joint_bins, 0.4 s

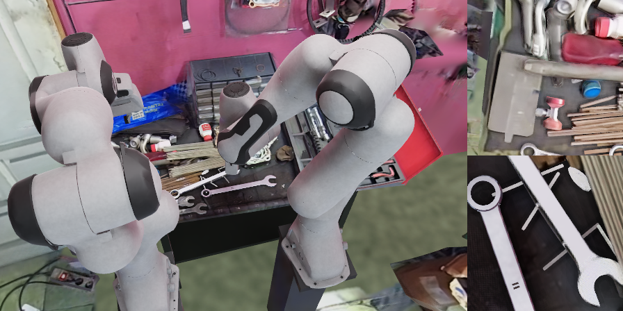R joints 31 -16 4 -172 4 157 5, 261 -75 156, 1 2 -100, 94 -33 0, 42. L joints 1 -38 1 -158 -1 119 44, 330 258 322, -1 -3 -100, 5 -100 3, 78. Camera -516 121 1202, 59 -15 -79, -25 -97 0

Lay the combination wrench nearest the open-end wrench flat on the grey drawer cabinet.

138 164 131 133 145 159 84 138 128 128 128 128 128 128 128 255
